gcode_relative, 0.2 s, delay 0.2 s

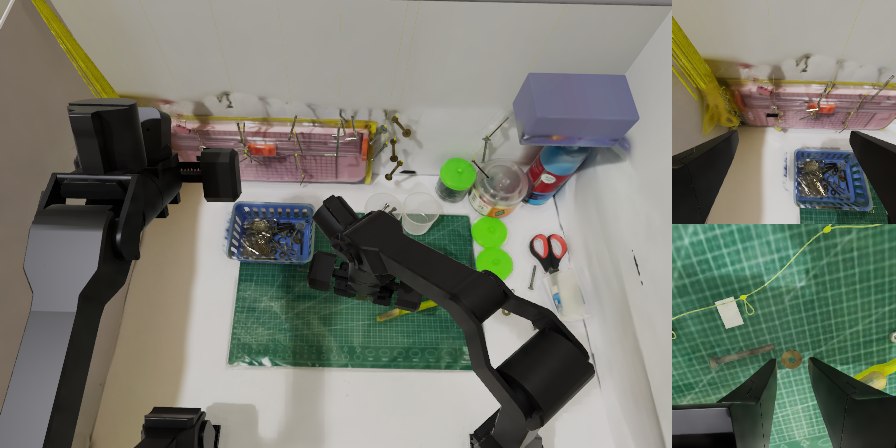R 253 -28 22, 0 -1 -100, -21 -98 0, 23. L 352 233 291, 77 2 -64, 2 -100 0, 86. Camera 24 14 790, 43 1 -90, 3 -100 0

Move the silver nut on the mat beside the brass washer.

T1 G91 G1 X-0.2 Y-28.0 Z-0.1 A0.0 B0.4 C-0.9 S22.9
